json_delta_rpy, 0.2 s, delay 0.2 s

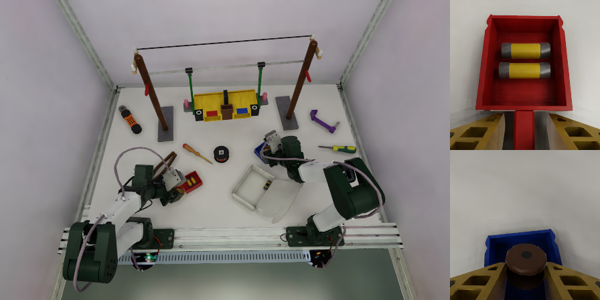R 342 -161 40, 67 41 -62, 52 -85 0, 26. L 188 198 16, 34 -59 -73, -86 -52 2, 31. Camera -172 10 950, 50 0 -87, -1 -100 -1

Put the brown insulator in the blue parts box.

{"right": {"position": {"x": -0.4, "y": 0.0, "z": 0.1}, "grip": 0.44}, "left": {"grip": 0.35}}
